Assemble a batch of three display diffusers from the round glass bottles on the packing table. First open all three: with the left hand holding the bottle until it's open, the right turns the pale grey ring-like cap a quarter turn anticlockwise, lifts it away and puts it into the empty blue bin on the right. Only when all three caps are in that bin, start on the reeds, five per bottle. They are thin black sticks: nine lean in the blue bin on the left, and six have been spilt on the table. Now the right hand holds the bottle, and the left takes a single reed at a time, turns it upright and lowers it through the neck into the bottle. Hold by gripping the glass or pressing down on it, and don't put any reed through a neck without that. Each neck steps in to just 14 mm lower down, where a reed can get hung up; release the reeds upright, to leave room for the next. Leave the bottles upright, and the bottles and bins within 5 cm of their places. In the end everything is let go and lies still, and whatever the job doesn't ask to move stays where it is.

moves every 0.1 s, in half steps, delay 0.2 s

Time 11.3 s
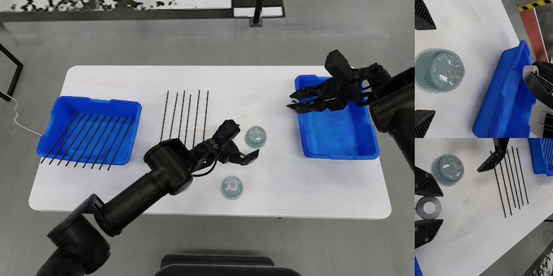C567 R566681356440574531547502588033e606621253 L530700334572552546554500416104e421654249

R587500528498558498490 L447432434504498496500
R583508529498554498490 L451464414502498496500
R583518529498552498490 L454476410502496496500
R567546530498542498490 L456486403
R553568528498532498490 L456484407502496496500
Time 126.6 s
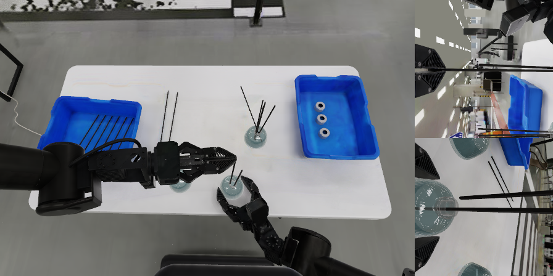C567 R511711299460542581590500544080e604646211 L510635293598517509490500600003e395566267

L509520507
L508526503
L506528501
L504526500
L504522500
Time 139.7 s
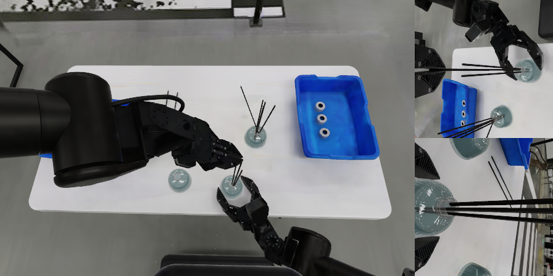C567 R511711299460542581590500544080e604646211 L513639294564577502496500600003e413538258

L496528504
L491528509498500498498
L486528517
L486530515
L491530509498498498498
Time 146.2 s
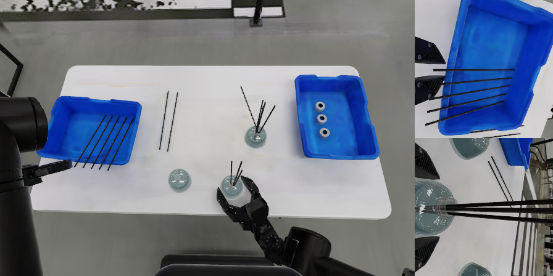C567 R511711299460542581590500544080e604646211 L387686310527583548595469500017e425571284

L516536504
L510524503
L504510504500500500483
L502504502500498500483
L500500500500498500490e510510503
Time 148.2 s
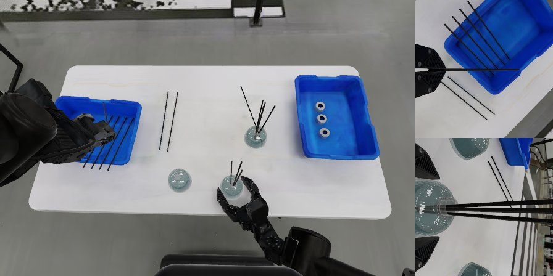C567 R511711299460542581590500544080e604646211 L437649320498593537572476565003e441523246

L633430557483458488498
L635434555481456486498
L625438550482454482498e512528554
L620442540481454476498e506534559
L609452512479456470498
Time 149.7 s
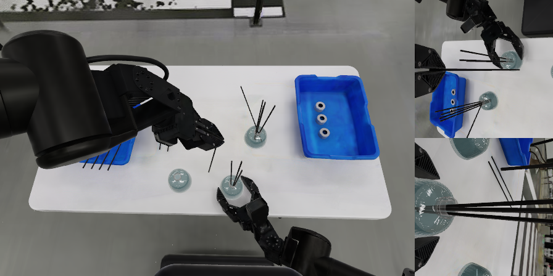C567 R511711299460542581590500544080e604646211 L505631296558581504493500600003e413532251

L525516489499502494498
L514504502
L506500503
L502498504
L502498504
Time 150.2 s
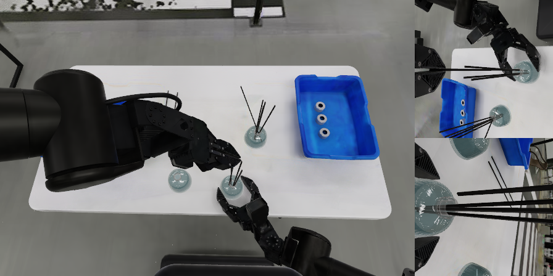C567 R511711299460542581590500544080e604646211 L511634292563578503495501600003e412535255

L502498504
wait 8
L502502500
L504506500
L508514501
L512518501
L510524501
L506528503
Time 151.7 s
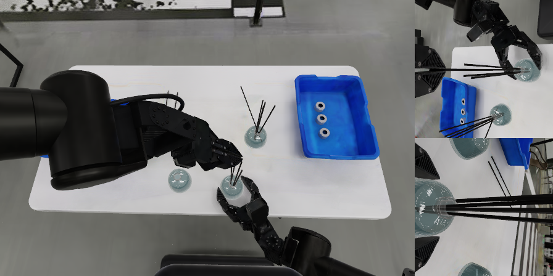C567 R511711299460542581590500544080e604646211 L513637293563578503494500600003e413536256

L502528500
L500526500
L494524495
L489526491500500500498
L486526484502500498498
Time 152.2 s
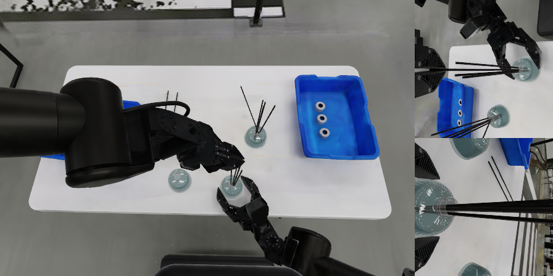C567 R511711299460542581590500544080e604646211 L513643294563578504495499600003e414539260

L484528482
L487530487
L493530491
L497530494
L497532494
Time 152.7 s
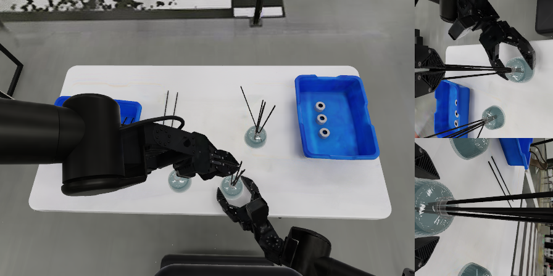C567 R511711299460542581590500544080e604646211 L511649292564577505495498600003e413542263

L499524494
L498516496
L498508498
L498506498
L498504498
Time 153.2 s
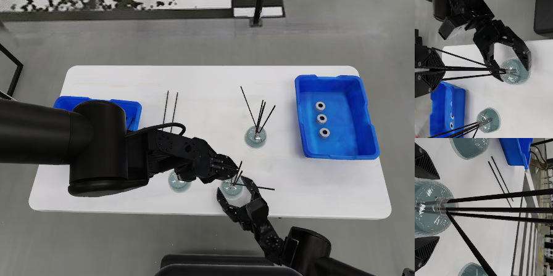C567 R511711299460542581590500544080e604646211 L511653292564577505495498600003e413544265

L498502498
hold
L498502498
L498502498
L498502498
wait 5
L498500498500500498514
L498498498500500498509
L488484499500500500507
L480470502502500502500
L438476517508506519500
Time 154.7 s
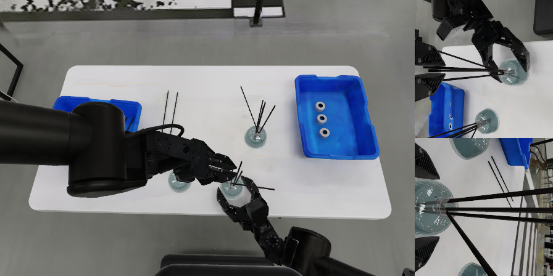C567 R511711299460542581590500544080e604646211 L510653291564577504495499600011e412543264

L403488525512510534500
L381514541521516543500
L372542544527524545500
L367558538527528545500
L366560527528532541500
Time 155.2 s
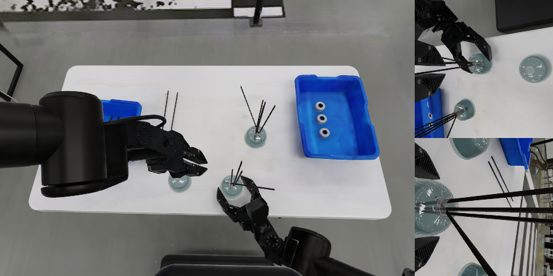C567 R511711299460542581590500544080e604646211 L485655298539591509511486598011e411537256

L365556519528536535506e477508493
L364554515527538533506e467512488
L368546509525540527505
L373538506526540523500
L377532498524540519500
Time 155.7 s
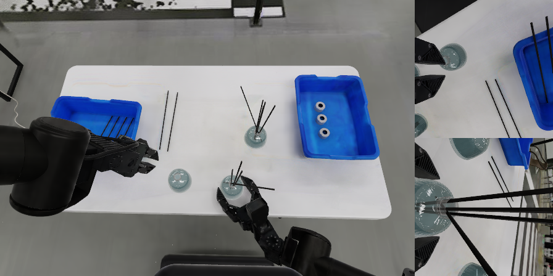C567 R511711299460542581590500544080e604646211 L450669305514596525551471581016e408537254

L380528497520540516500
L378524496519540514500
L375520498521542512500
L394516498517534510500e604500576
L408514494511528511500e629524603
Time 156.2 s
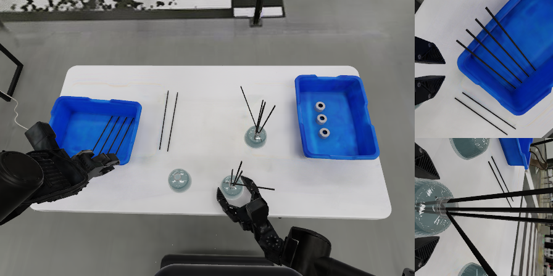C567 R511711299460542581590500544080e604646211 L421675306516590541582465545017e410539255

L410518496511536511500
L400520495513540509500
L403536499511540511500
L417548507509540509500e492630572
L457542509506524505500e495596546
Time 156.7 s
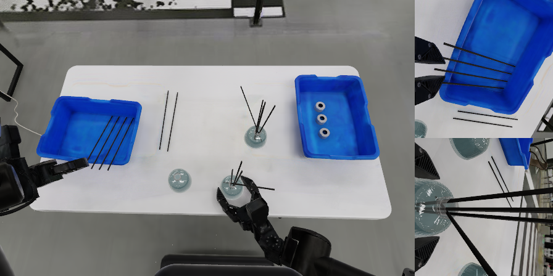C567 R511711299460542581590500544080e604646211 L399679307524585547594467512017e429551276

L483532506500508502500
L505514507
L506504505e506512505
L506502501e506508505
L504502500
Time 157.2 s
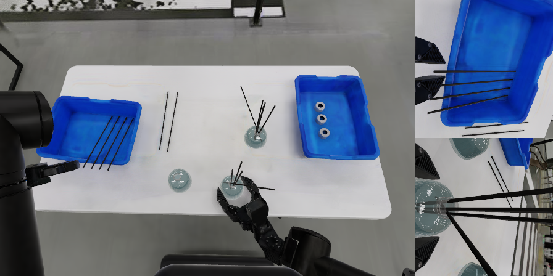C567 R511711299460542581590500544080e604646211 L393685309527585546595469501017e429566284

hold
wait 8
L504506502
L506514503
L508528505e515534514
L509538507e514542516
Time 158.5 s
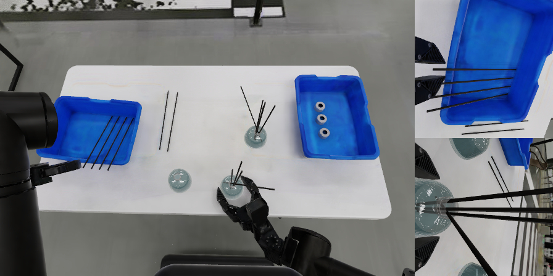C567 R511711299460542581590500544080e604646211 L394686309528584546595469501017e430568285

L514536504
L508524505
L502510502502500502483
L500504500502500502483
L498502496500500500490
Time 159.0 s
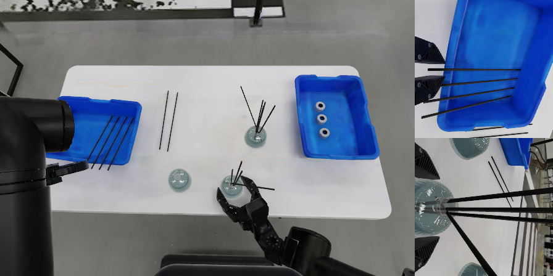C567 R511711299460542581590500544080e604646211 L396692311527584546595469500011e431574286

L498502496
L502486496e516492500
L507468495498496500500e525474497
L525428497496488500498
L542398501496480500498
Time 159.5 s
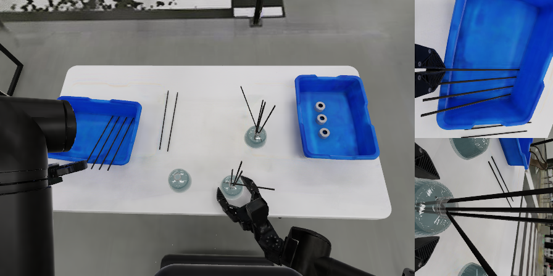C567 R511711299460542581590500544080e604646211 L397690311528584546595468501003e433567283

L571384516496470500498
L598386527495460493498
L622390540493458489498
L626396544491458489498e497390361
L633402549489460489498e498426387
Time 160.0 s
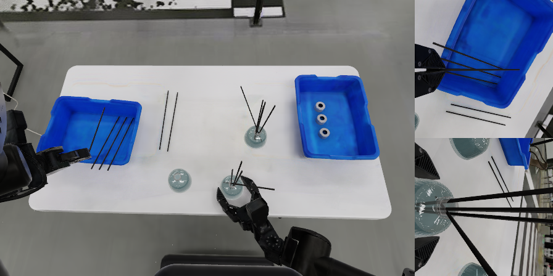C567 R511711299460542581590500544080e604646211 L414666313514588545589469534003e438536264

L633406555489458489498
L630410559487458487498
L624416558485458486498e505488472
L620416562484456484498e495498493
L622418560480454480498
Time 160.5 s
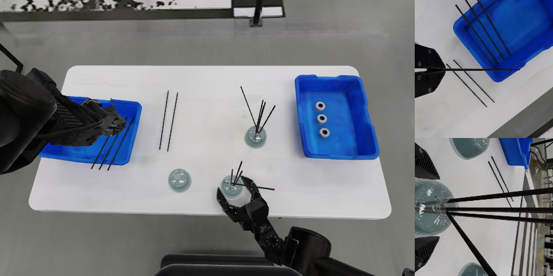C567 R511711299460542581590500544080e604646211 L444644325505593536562469572003e441522245

L613424551479454475498
L604430540477454473498e496516534
L591440514475456469498e471514529
L589448492476460463498
L576466454476470461498
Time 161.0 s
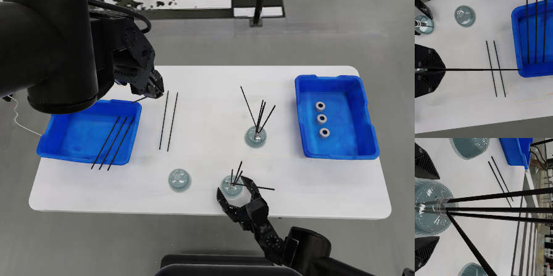C567 R511711299460542581590500544080e604646211 L472626334516597519517478596003e439524247

L564478429478476459498e421502487
L553496399480484460498e392506476
L559508382485492458498
L563524370488500462498
L567534367492504465498
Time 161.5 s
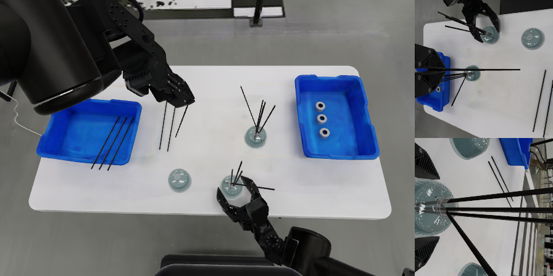C567 R511711299460542581590500544080e604646211 L489621316548587509492495600003e424525246

L566536397495504475498
L563532426496504485498
L547522461497504494498
L529516477
L513508491e499506512
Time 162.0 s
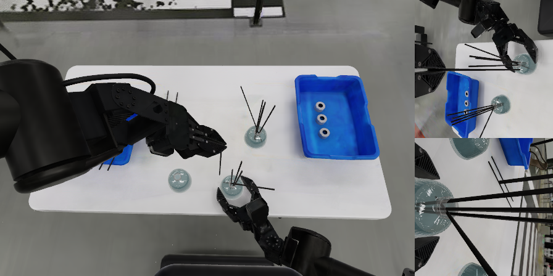C567 R511711299460542581590500544080e604646211 L505628295565576505493500600003e413528244

L505504494e493506505
L498502498
L498502498
hold
hold
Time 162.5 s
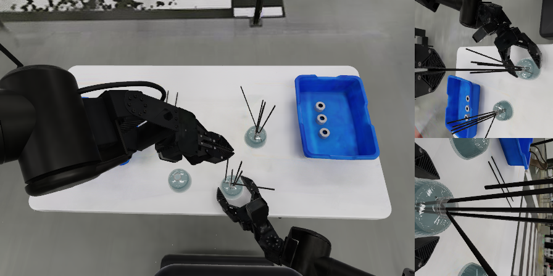C567 R511711299460542581590500544080e604646211 L507629294564576504494500600003e415529246

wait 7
L504502500
L506504501
L516508502
L522510502
L526512503
L524512503
L516516500
L508518499
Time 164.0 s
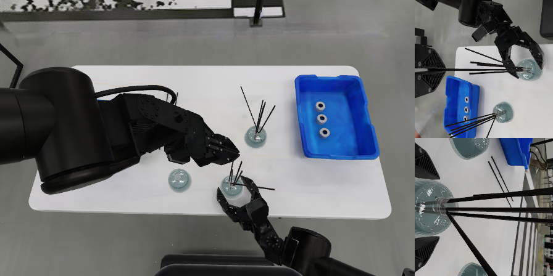C567 R511711299460542581590500544080e604646211 L511632294564577504494500600003e417529249

L505522494
L503524492
L501528494
L500532498
L500532498
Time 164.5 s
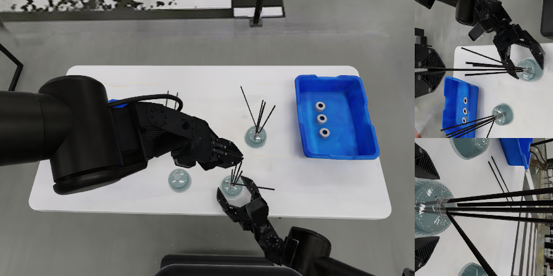C567 R511711299460542581590500544080e604646211 L512637294565576504494500600003e419531253

L500530498
L500526498
L500526498e496518522
L500526498e494520521
L502526498
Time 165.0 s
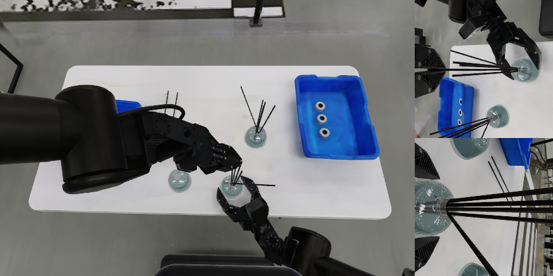C567 R511711299460542581590500544080e604646211 L512644294564576504494500600003e420534258

L502520498
L502514498
L500508500
L500504502
hold
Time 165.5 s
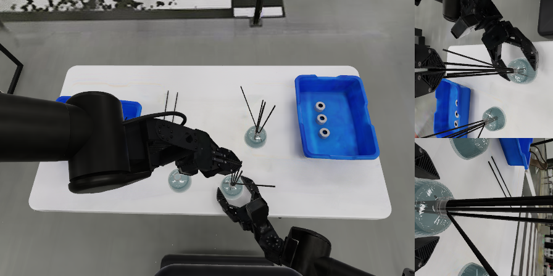C567 R511711299460542581590500544080e604646211 L513648293565576504494500600003e419537261

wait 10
L500498498500500498514
L500498498500500498509
L490486499496498500507
L480472500492496499500
L465458508472480495500
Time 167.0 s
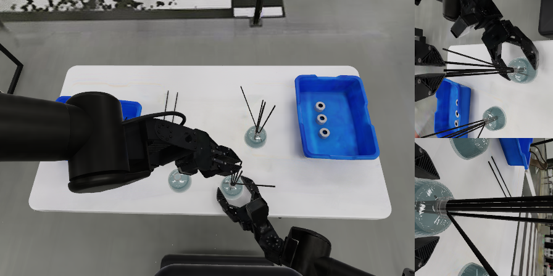C567 R511711299460542581590500544080e604646211 L512647293565576503494502600011e418537260

L456454513455468493500
R500502498500500500525 L455464523445458490500
R500502498500500500525 L459476526441452489500
R498498500500500500521 L461490526439450489500
R496490504502500502510 L463498526439448487500
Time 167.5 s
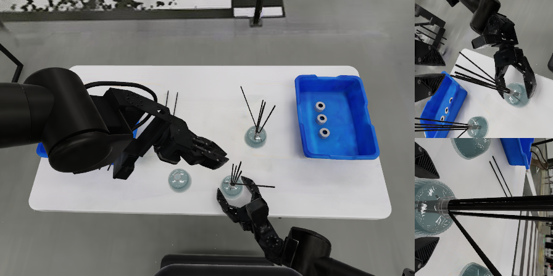C567 R511712298460543581590500544094e605646210 L502638295571570492467543584011e411537257

R503480490 L465506526439446487500e470534517
R513472475 L465510524441446487500
R528460443 L467514525443444488500
R537448420 L467518525443442488500
R514448409 L465524524445440490500
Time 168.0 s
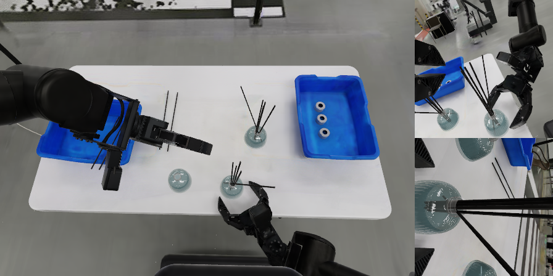C567 R515709292460543581590500544104e608643208 L495638302583556496447580527011e405543259

R490450410500496502500 L465528522447438490500
R436466441 L468530519449438490505e465520488
R400484473502496502500 L468532517449438490505e468516484
R378480509504496504500 L468532517451438490500
R384482527e418578499 L468536517451436492500
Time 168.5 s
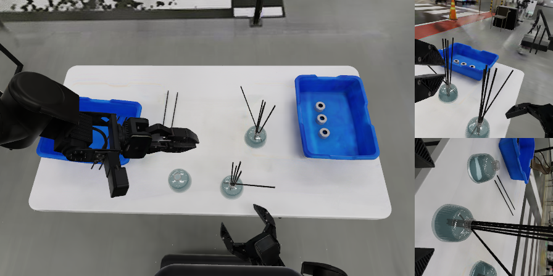C567 R507702275458544580588499547104e609640203 L487644309584551520461582458015e400548259

R390478546e411574506 L470540517452434495500
R397478557 L470542513454436495500
R426478552 L471544511454436495500e498498496
R449480541 L472546513454436497500e502500500
R477488524 L478546514458438497500
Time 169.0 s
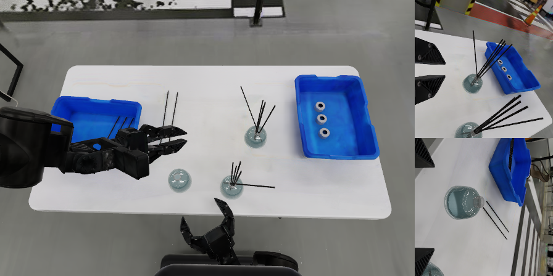C567 R481700282457543579588500548104e591656204 L477655316567560544506555417016e399547258

R492486515 L481546512460440500500
R503490510 L479550512462442500500
R503488508 L482550514464444500500
R501488508 L480556518464442502500
R501488510 L479556524466442502500
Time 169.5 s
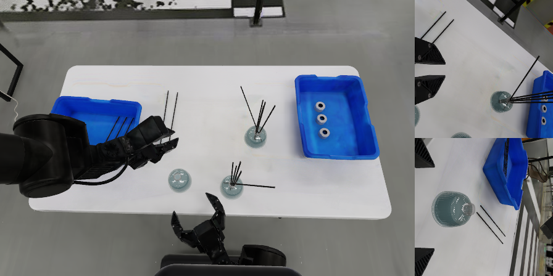C567 R478700284457543579588500548104e586658206 L469668321538578550557522421016e405548263

R501488510 L477566524464440502500e533538550
R501488508 L475576525461436504500e534550554
R501488508 L477592530461434504500
R501488508 L476606536461434504500
R501488508 L479602530470452503500
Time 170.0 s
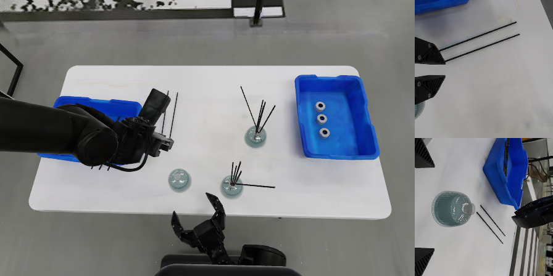C567 R478700284457543579588500548104e586658206 L461687327510594533593504463016e414557274

R501488508 L487590527482470502500
R501490508 L496560516492484499500e500566520
R501494506 L501536508498494500500e485546508
R500496504 L504514502
L506502501
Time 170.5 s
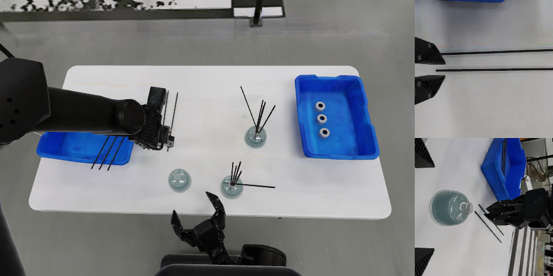C567 R478699285457542580588500548104e586659207 L457706332501598519599502488016e421573284

hold
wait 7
R495508509 L500506500
R490516521 L500514498
R479530542 L498528496
R470540557 L500538496498498500500
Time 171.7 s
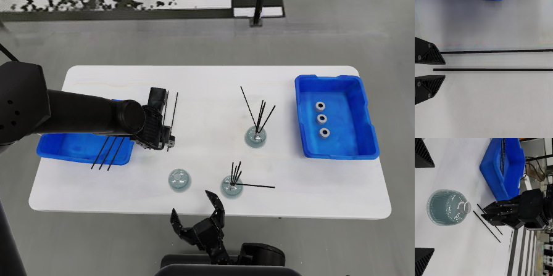C567 R477700287457542580588500547104e583660208 L458707332501598519599501488016e420576284

R469538561 L498534498e494532503
R474532555 L500524498e490528501
R477526548 L502514498
R479524544 L502510498
R485518530 L500504500500502500495
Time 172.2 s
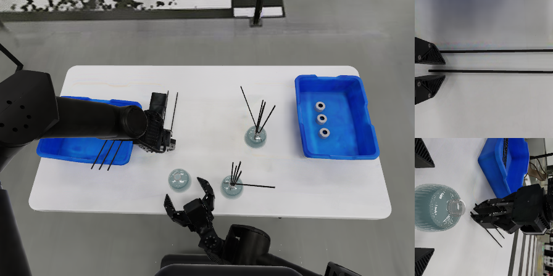C567 R470708301457542580588500547104e574663214 L458714331501598518599501489016e420581285

R492514521 L502504500500502498495
R495508509498500500460 L502502498500500498485
R498504504498500500460 L500502498500500500488
R500504500500498500462 L498502496500500500494
R500504498500498500478 L500502496
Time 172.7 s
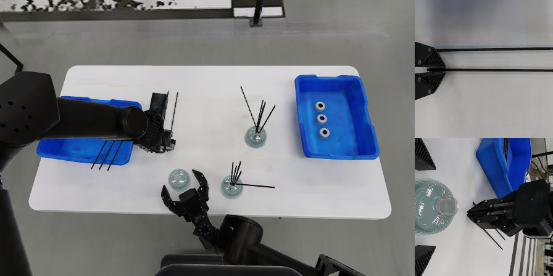C567 R467710305457542580588500547082e570664218 L458714332501598519599501489003e419581285

R502504498500500500481 L499486494500502500500
R500504498500500500481 L497468494500504502500
R500504498500500500481 L483430488502516502498
R500506496 L474402479504528502498
R500506496 L452382477509546505498e432410442
